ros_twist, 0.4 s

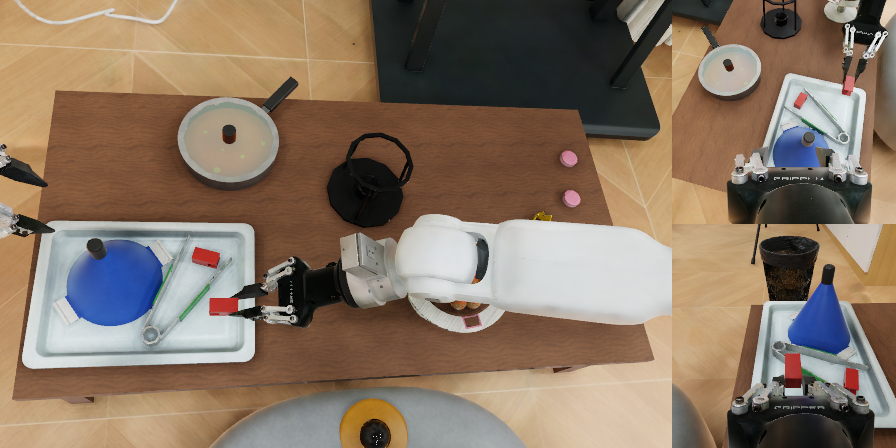R 372 184 307, 3 79 -61, 100 -3 0, 20. L 464 400 440, 11 -48 -87, -97 -23 0, 60. Camera 158 198 1068, 39 -20 -90, -10 -98 18

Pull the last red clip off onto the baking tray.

right_twist: {linear: {x: -0.002, y: 0.013, z: -0.055}, angular: {x: -0.02, y: -0.01, z: 0.00}}
right_gripper: {position: 0.008}
left_twist: {linear: {x: 0.000, y: 0.000, z: 0.000}, angular: {x: 0.00, y: 0.00, z: 0.00}}
left_gripper: {position: 0.060}
